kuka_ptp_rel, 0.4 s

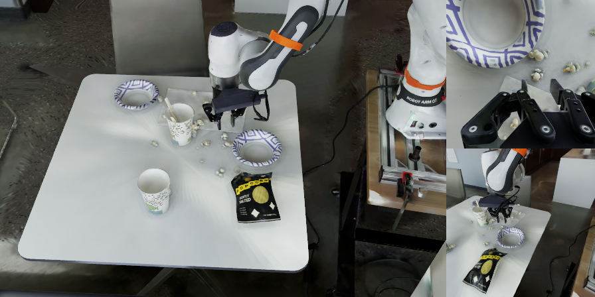R joints 25 28 -8 -118 7 145 74, 564 173 58, -1 0 -100, 89 46 -1, 40. Camera 351 1224 1105, 14 -66 -73, -98 -20 0

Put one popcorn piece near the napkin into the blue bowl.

PTP_REL {A1 -0.24, A2 2.31, A3 0.36, A4 0.48, A5 0.52, A6 1.85, A7 -0.35}
